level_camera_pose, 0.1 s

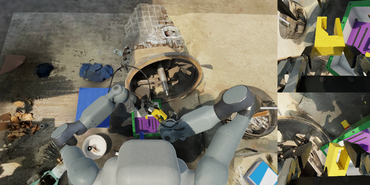R 181 1294 356, 13 87 47, -52 46 -72, 66. L 94 1310 404, 72 68 -13, -67 64 -37, 52. Camera 1583, -1 93 38, 100 1 0
R545823339513587547448546428066 L524827351572568487433564463052

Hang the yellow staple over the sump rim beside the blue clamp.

R545823339513587547448546428067 L521826350571569490431567473011
